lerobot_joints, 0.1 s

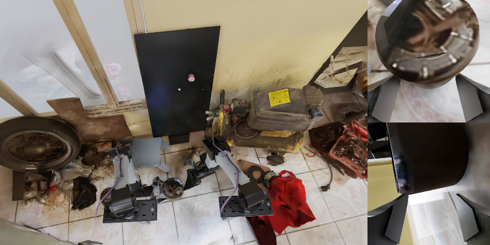R joints 18 208 105 15 -69 -6, 163 -9 60, -28 89 -35, 25 -28 -93, 76. L joints 14 209 84 15 68 116, 152 120 48, 11 -93 -35, -99 -8 -8, 87. Camera -112 34 1413, 46 -3 -89, -4 -100 1
{"right_j1.pos": 18.2, "right_j2.pos": 207.9, "right_j3.pos": 104.5, "right_j4.pos": 15.4, "right_j5.pos": -69.4, "right_j6.pos": -6.4, "right_grip.pos": 88, "left_j1.pos": 13.8, "left_j2.pos": 209.0, "left_j3.pos": 84.3, "left_j4.pos": 15.5, "left_j5.pos": 68.3, "left_j6.pos": 115.7, "left_grip.pos": 100}

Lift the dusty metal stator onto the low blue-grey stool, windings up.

{"right_j1.pos": 18.2, "right_j2.pos": 208.1, "right_j3.pos": 103.1, "right_j4.pos": 19.6, "right_j5.pos": -65.9, "right_j6.pos": -4.2, "right_grip.pos": 88, "left_j1.pos": 11.9, "left_j2.pos": 208.9, "left_j3.pos": 88.5, "left_j4.pos": 9.1, "left_j5.pos": 65.9, "left_j6.pos": 112.1, "left_grip.pos": 100}
